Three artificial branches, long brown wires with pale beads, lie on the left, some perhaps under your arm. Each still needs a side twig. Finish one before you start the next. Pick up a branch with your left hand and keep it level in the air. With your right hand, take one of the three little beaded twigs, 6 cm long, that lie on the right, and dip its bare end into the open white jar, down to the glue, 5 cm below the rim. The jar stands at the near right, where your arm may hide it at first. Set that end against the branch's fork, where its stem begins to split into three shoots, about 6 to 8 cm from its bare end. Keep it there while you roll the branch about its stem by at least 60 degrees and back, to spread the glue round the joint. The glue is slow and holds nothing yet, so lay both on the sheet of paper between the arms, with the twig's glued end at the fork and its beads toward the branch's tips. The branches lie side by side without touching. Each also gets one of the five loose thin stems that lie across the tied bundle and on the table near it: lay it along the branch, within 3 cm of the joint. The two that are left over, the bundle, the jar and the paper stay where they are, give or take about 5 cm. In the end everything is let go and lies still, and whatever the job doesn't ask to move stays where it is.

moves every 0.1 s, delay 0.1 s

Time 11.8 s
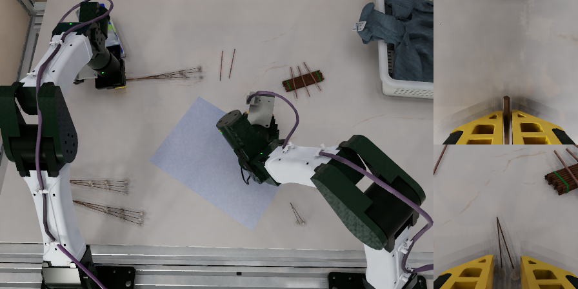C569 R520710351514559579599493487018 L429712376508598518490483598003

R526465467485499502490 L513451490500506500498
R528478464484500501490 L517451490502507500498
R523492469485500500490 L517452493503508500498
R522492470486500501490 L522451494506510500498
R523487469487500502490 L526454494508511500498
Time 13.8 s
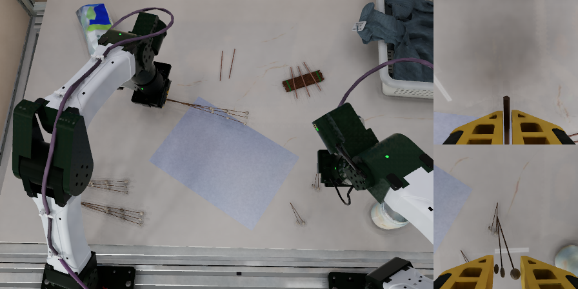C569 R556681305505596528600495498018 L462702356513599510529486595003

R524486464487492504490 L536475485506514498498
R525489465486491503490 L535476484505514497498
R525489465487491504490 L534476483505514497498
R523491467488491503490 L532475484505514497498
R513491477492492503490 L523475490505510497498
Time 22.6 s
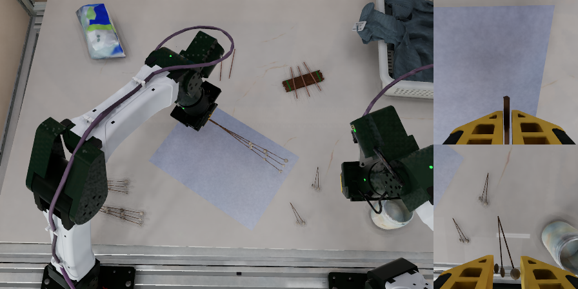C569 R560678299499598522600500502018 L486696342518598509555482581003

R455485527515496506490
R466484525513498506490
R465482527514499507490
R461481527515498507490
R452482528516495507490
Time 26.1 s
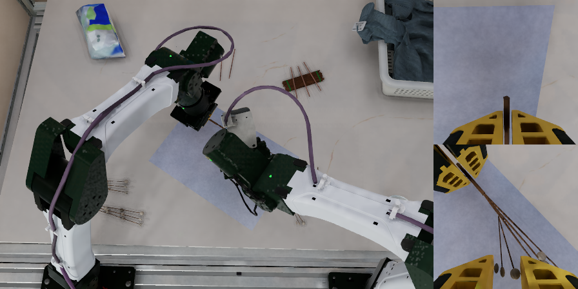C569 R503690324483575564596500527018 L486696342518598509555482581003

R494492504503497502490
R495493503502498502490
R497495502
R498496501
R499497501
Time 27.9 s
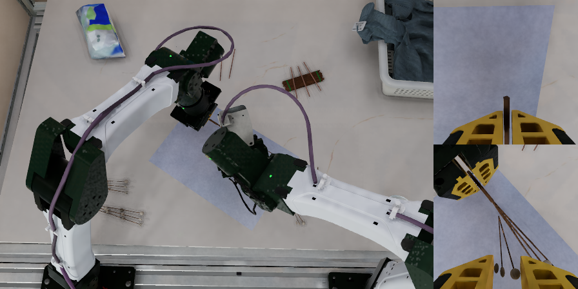C569 R502688325479574564595500530018 L486696342518598509555482581003

R494508508
R495510506500499500490
R498512505
R500514504499500497490
R500514503498500497490
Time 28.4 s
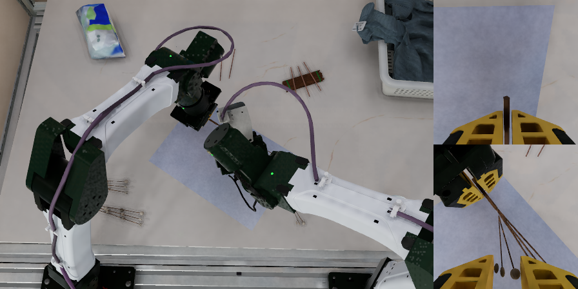C569 R500688326476572565595502532018 L486696342518598509555482581003

R500514503498500497490
R500513503499500497490 L500500500501500499498
R500512503499500497490 L499500500502500499498
R500510503 L504497507508500495498
R500505503 L509490516515500491498
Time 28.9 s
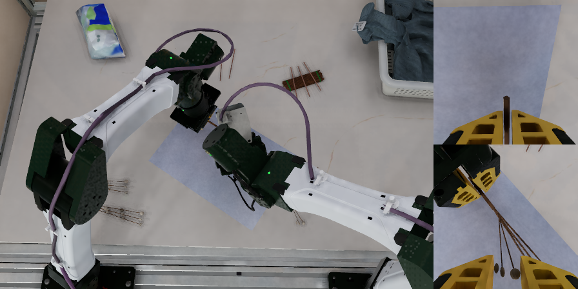C569 R501690326478574564595501532018 L486698341518598509556483581003

R500500502 L511482520520500488498
L512472521525500485498
L512465521528500483498
L511465519528500482498
L511467519528500482498
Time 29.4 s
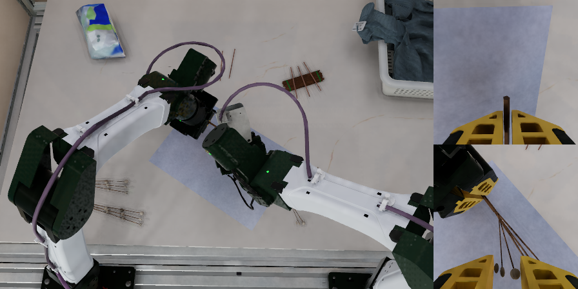C569 R501691327478574564595500532018 L486700342527593523553465577003

L511468518528500482498
L511467517528501482498
L511464517529501482498
L511461518530500481498
L511459518531500481498
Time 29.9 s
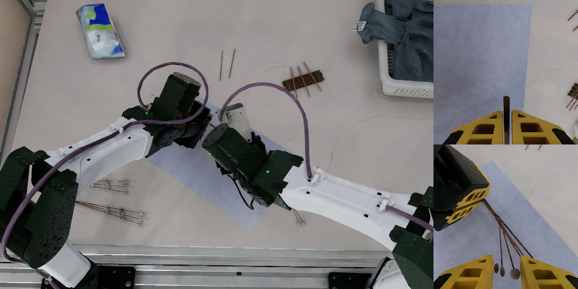C569 R501691327478574564595500532018 L486700341540581542546442567003

L510457518531500480498
L510455518532501480498
L510453517532501480498
L509451516533501479498
L508449515533500479498
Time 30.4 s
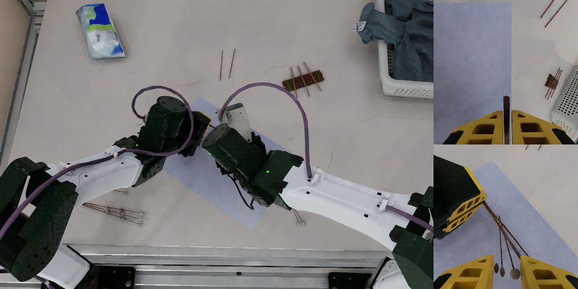C569 R501691327478574564595500532018 L486701341552563558536422552003

L507448514534500479498
L506452513533500479498
L504459510531500480498
L502469506527500483498
L501471505524500484498
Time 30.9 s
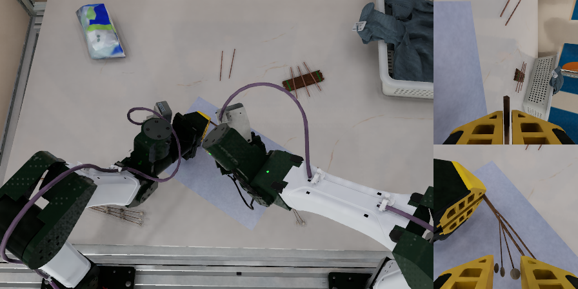C569 R501691327478574564595500532018 L487698341561537571521407530003

L501472505521500486498
L501474505518500489498
L500475505515500491498
L500475505512500492498
L500479504509500494498
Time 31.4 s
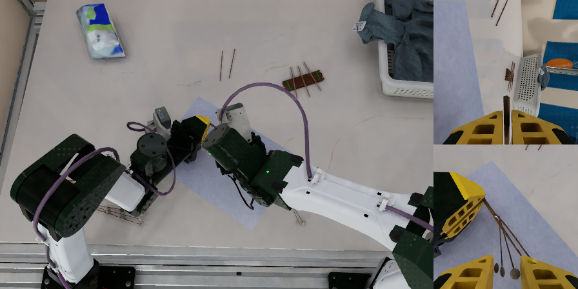C569 R501691327478574564595500532018 L487699341563523574514403519003

L499484503507500495498
L499490502505500496498
L499494502504500497498
L499492502504500497498
L499488503505500497498
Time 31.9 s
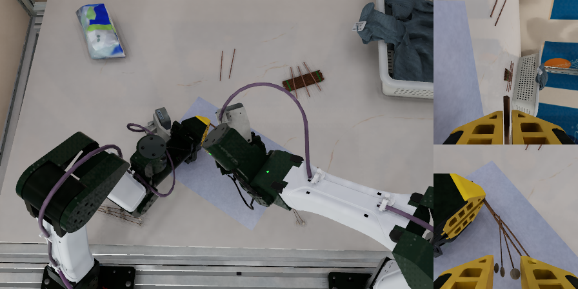C569 R501691327478574564595500532018 L487700341563523574513403519003

L499486503505500496498
L499485503506500496498
L499485503506500496498
L499485503506500496498
L500487503505500497498
L500490502503500498498
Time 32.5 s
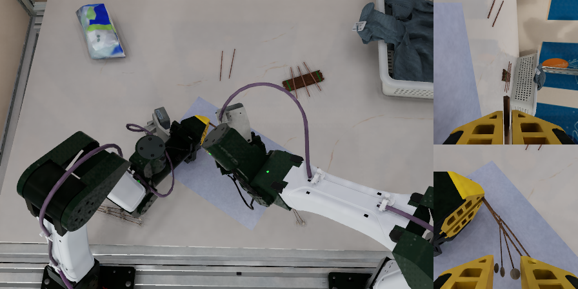C569 R501691327478574564595500532018 L486698341563519575511402516003

L501494501
L501496501
L500497501
L500497501
L500497501
L500497501
L500498501
L500498501
L501498500
L501498500
L501498500
L501498500
L501498500
L501498500
L501498500499500501498
L499510498492500505498
L497523495484500510498
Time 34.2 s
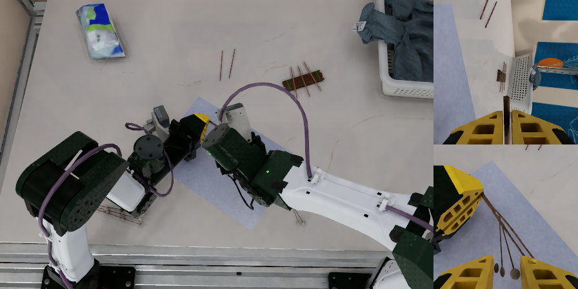C569 R501691327478574564595500532018 L486696341563518575510402515003

L495529493478500513498
L495531491475500516498
L495525492475500516498
R500499500 L495522491475500516498
L494520491475500516498
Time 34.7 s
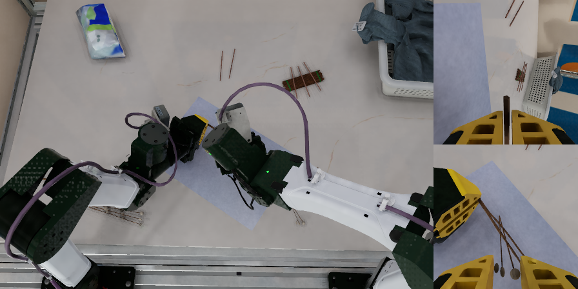C569 R501691327478574564595500532018 L486699340560539570522408533003

L493519490475500517498
L493517489475500517498
L492515489476501517498
L492514488476501517498
L491513487476501517498
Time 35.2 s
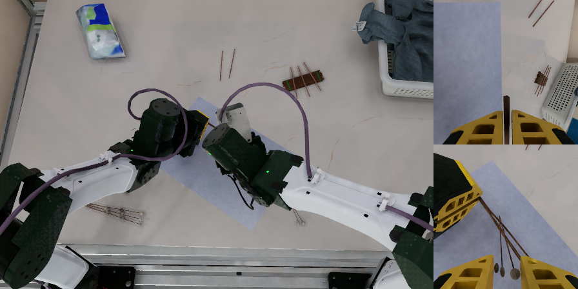C569 R501691327478574564595500532018 L486698341552564557535423554003

L491512486477501517498
L490512486477501517498
L489515485476501518498
L489518485475501518498
R501502499 L490520485474501519498
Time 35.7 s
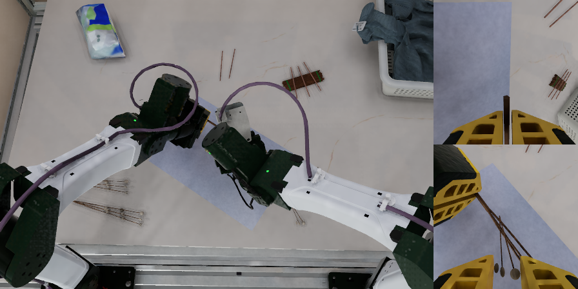C569 R500690327478573564595500532018 L486694340544578544543439566003

R501502499 L490519485474501519498
R501502499 L490517485475501519498
R501502498 L490515485476501518498
R500502498 L491513488478501517498
R500502498 L493512490480502516498
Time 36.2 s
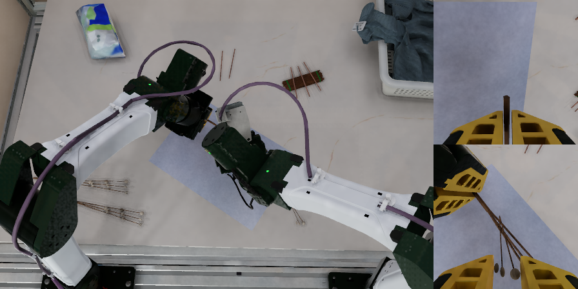C569 R501690328479573565595500531018 L486694340530593522551465579003

R500503498 L495511493483502513498
R500503498 L496510496487502511498
R500503498 L497509498491502509498
R500503498 L499509501494501507498
R500503498 L499508502496501506498
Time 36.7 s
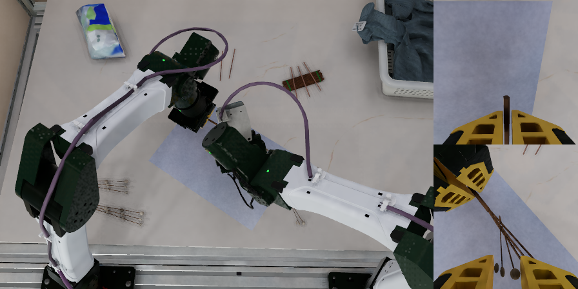C569 R501690328479573565595500531018 L486694341522597511554478581003

R500503498 L500508503498501505498
R500503497 L501511505500501504498
R499503497500499500490 L502513507501501503498
R494498499507500505490 L503520508
R488494501513500509490 L503527509502501502498
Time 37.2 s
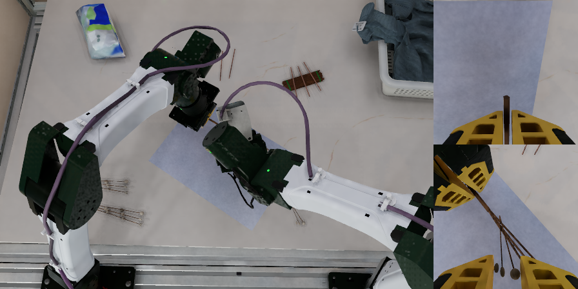C569 R501690328479573565595500530018 L486694341522597511554479582003

R486503499515500510490 L503535508
R483510496515499509490 L501542504500501503498
R488518499513500507490 L498545499497501505498
R492522505511501505490 L495546493494501506498
R495518507509502503490 L493540491493501507498
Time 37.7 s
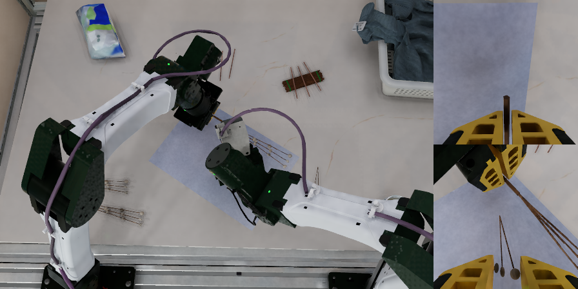C569 R498696324472566570594504534018 L489699345525595517553472580003

R496517507507502502490 L492535490493501507498
R497513506507502502490 L492532489493501507498
R499516505506502500490 L491533488492501507498
R501514504505502499490 L491533487492501507498
R501511504505501499490 L491532486492501508498
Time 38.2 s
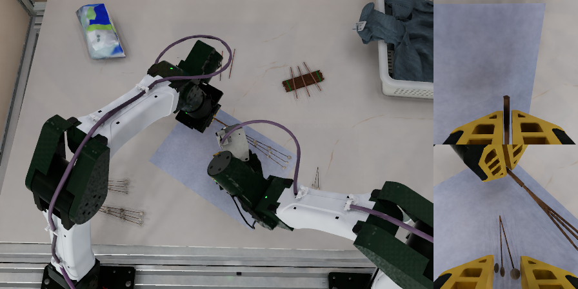C569 R498704325471565571594504534018 L489702345525595517553472580003

R501509505505501499490 L490531486492501508498
R502511505505501498490 L490531486492501508498
R502511505504501498490 L490531486492501508498
R504511506504502498490 L490530486491501508498
R506509507504502498490 L490529486491501508498
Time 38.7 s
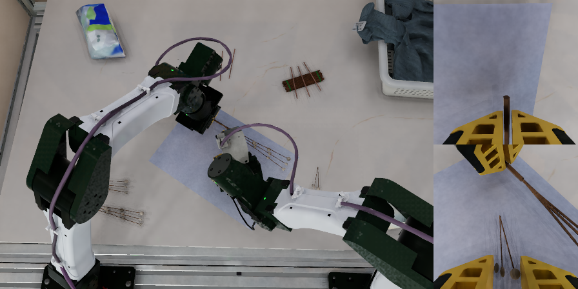C569 R498707324472565570594503535018 L489704345525595516553473580003

R505508507504502498490 L490528486492501508498
R506507507504502498490 L490526486492501507498
R506506508504502498490 L491526486492501507498
R506505508504502499490 L491523487493501507498
R506505508504503499490 L493516490495501505498
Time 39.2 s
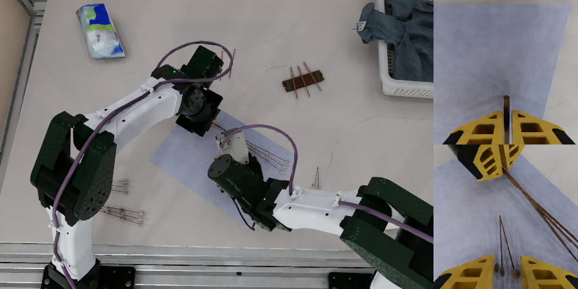C569 R498708324472565570594502535018 L488709344522597512554478581003

R505505507503503499490 L495506493497501504498
R504505507503502499490 L497500495
R504505507503502499490 L499499497
R504504506503502499490 L499499498
R503501505503502500490
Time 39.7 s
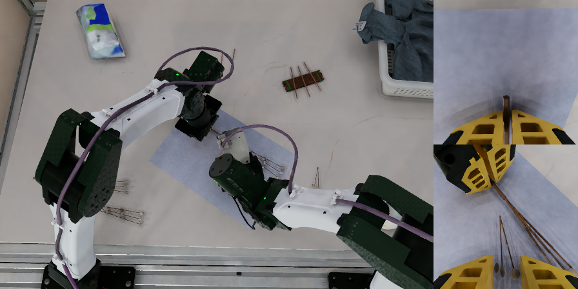C569 R499709325473565571594501535018 L486711342519598510555481581003

R502498504503502500490
R501498503
hold
hold
L501498502
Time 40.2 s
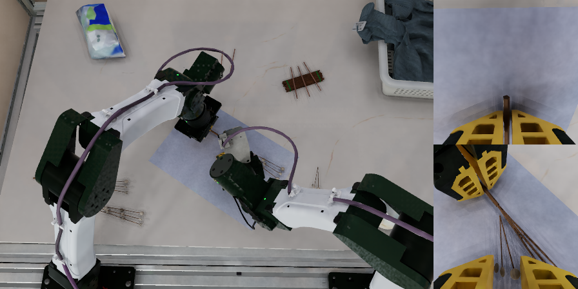C569 R500709326474563573594500533018 L486711342519598509555482582003

L501498502
L501498503
L501498503
L501498503
L501499502
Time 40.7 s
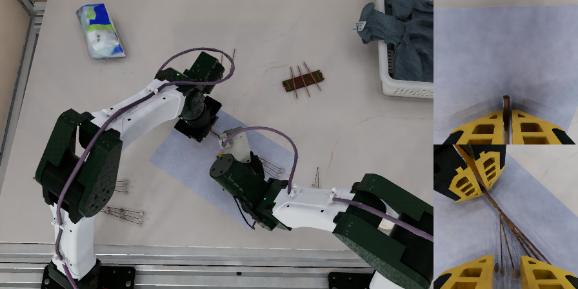C569 R500709326474563573594500533018 L486711341518598509556482581003

L501499502
R500500499499500500514 L501499502
R500501499499500500506 L501499502
R500501499499500500505 L501499502
L501499502
L501499502
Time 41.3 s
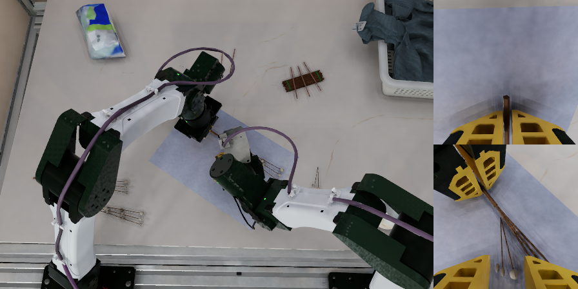C569 R500709326474563573594500533024 L486711341518598509556482581003

L501499502
L501500502
R500495499
R500490499
R505486495498500497500 L501500501500499499514
R509481492497500496500 L501500501500499499511
R506464488497498497500 L501500501500499499508
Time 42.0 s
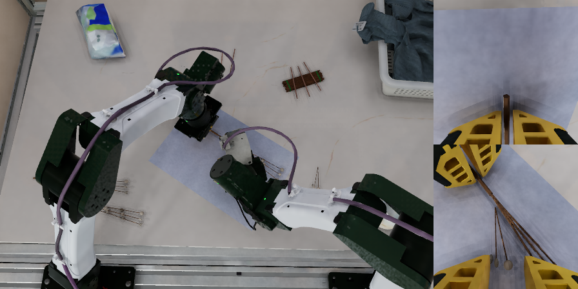C569 R503711324479568570594495533024 L486711342518598509556482581014

R502450487498496499500
R498454490499496501500
R501457502498493503500 L502495502502500498500
R506463511496491503500 L502489503503500498500
R505470512496491502500 L502489502502500498500
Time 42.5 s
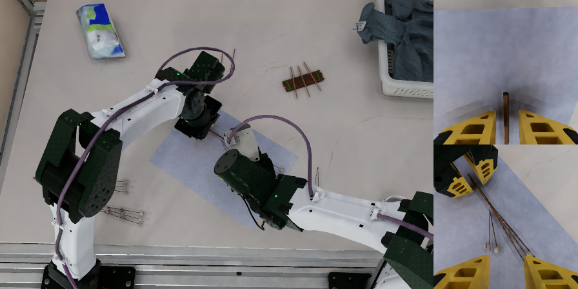C569 R506700323478570568594495535024 L486711342518598509556482581014

R507472522497492503500 L498482495499500500500
R507478525497491503500 L494474490496500501500
R509482526497491503500 L492471486495500502500
R512484529497492502500 L488462484495500502500
R511486528497491502500 L485453484496499501500
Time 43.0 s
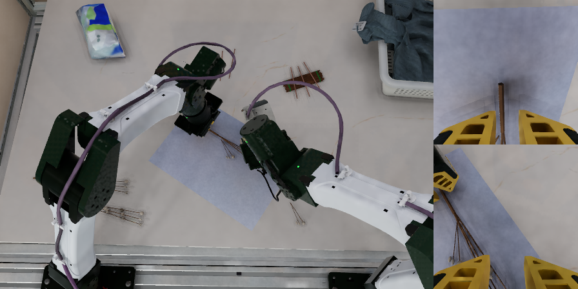C569 R515696333478574563593497536024 L486707342517598508556484581014

R510488527496491501500 L484447487
R512493528495492500488 L474452487501498499500
R514497528494492499488 L462464486501496499500
R513497525494492500494 L458476484500496499500
R513496525495492500500 L454488478498496501500
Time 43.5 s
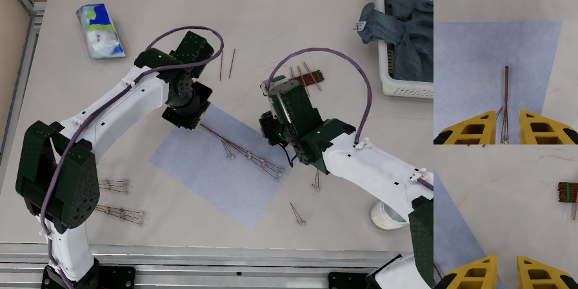C569 R526696344479579558593498538013 L480694341517598510552482583014

R513495525495492500500 L455495474497498501500
R513495527495492500500 L456497472496498501500
R514496527495493500500 L456495474497498501515
R515497527494493500500 L456494475498498500515
R515499526494492500500 L456496473497499500508
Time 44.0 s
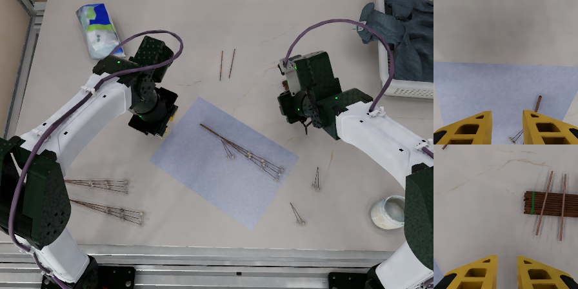C569 R536697356480583551592498539013 L462694336514599508545486588024

R507497517496493501500 L470496477
R508498516496493501500 L471496477498501500500
R509499518496493501500 L468497474497500500500
R513499527496494501500 L460498470496499501500
R517500528496496501500 L455497470496498501500
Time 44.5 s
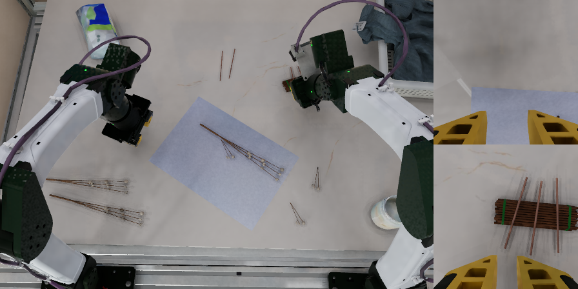C569 R544699364481587546591498541013 L448694332512599507541488591028

R515500525496496501500 L457498469496499500500
R511500521497495501500 L459499467495499500500
R507499518498495502500 L459499467495499500500
R504499516499496502500 L460499467495500501500
R502498514499497503500 L461499467495500501500
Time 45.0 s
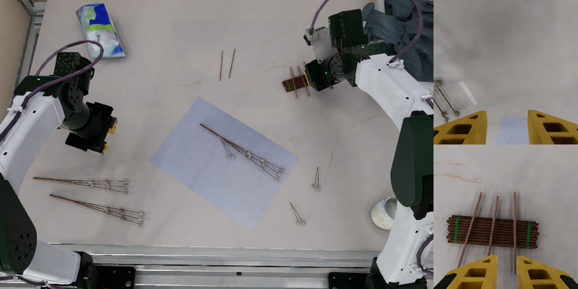C569 R554702374484589542592498540013 L427694327510599506531491594028

R498496511500497503500 L462500467495500501500
R496494508501497503500 L461501468496499501500
R494493506501497503500 L461502468496499501500
R494493505501497504500 L461503468496499501500
R494493505501497504500 L461504469496499502500
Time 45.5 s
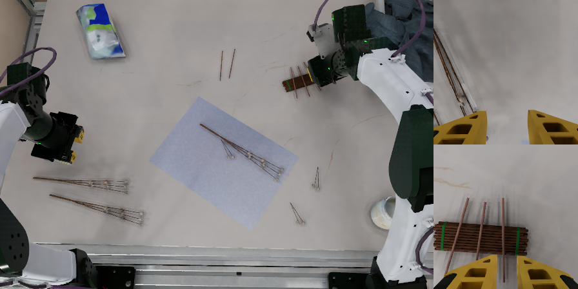C569 R555702376485589542592498539013 L411695322509599505524493597028

R494494504501497503500 L464505470496499502500
R494494504501497503500 L477504475496501502500
R494494504501497503500 L481506478496501501500
R495494503501497503500 L484508479496501500500
R496497502501498502500 L483509480496500500500
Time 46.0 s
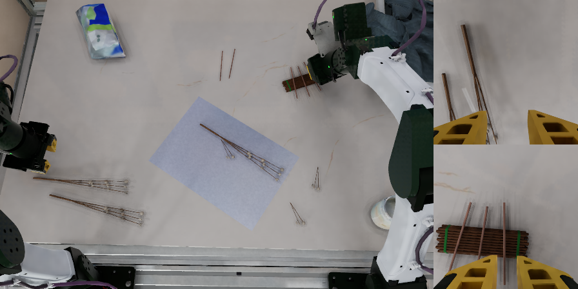C569 R554701378482589543591499541013 L397695317506600505518494598028

R498499500 L484510481496499500500
L488511483496500500500
L493510486496501499500
L495510486496501499500
L496509486496500499500
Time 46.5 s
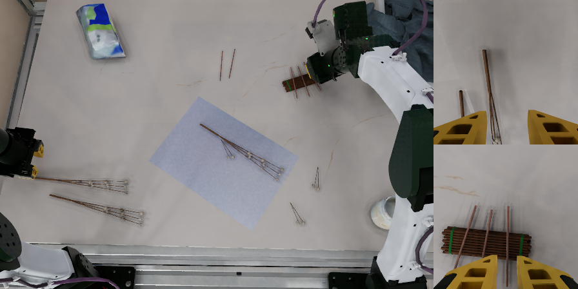C569 R553700378481588543591500542013 L391697315506600504515495599028

L495509486496499499500
L495509486496499499500
L495509486496499499500
L497508488497499499500
L499506489497500499500
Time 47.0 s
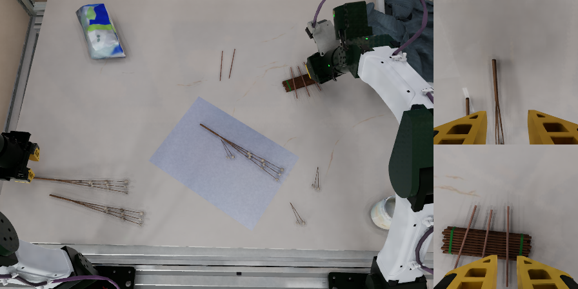C569 R553700378481588543591500542013 L388698313506600502511497599028

L501506490497501499500
L502506490497502499500
L502505491497502499500
L502505491498502499500
L503505491
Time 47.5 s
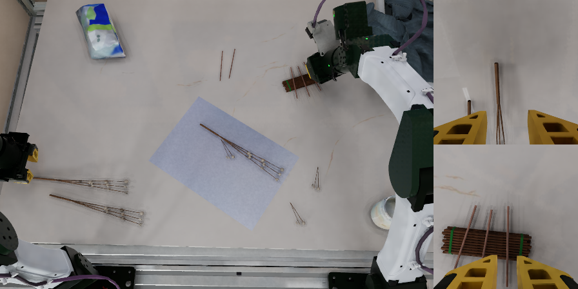C569 R553700378481588543591500542013 L388699312506600502511497599028

L503504493
L501501497
hold
hold
hold
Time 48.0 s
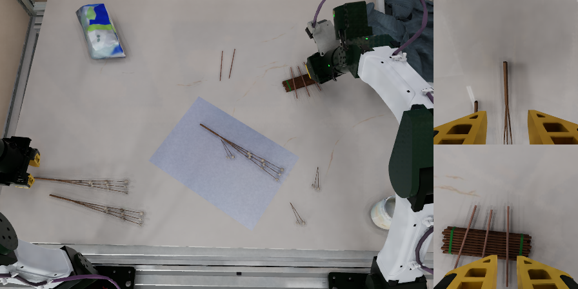C569 R553700378481588543591500542013 L388700310507600500512499599028

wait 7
R498505506499501500500
R495509512
R491513520
R489513525500502500500
R490509524
R489507519501502501500
